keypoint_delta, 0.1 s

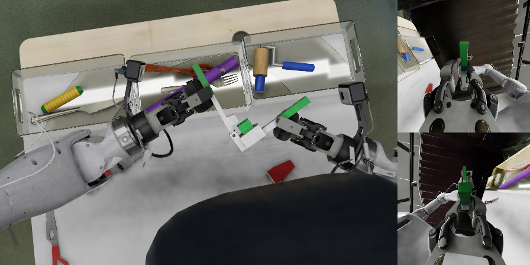R 149 862 158, -91 -10 41, 1 97 26, 17. L 12 848 208, 87 -14 47, 0 -96 -27, 14. Camera 1117, 0 99 16, 100 0 0

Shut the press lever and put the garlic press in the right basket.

R502488532488525471488492463 L505491522513521478513495471
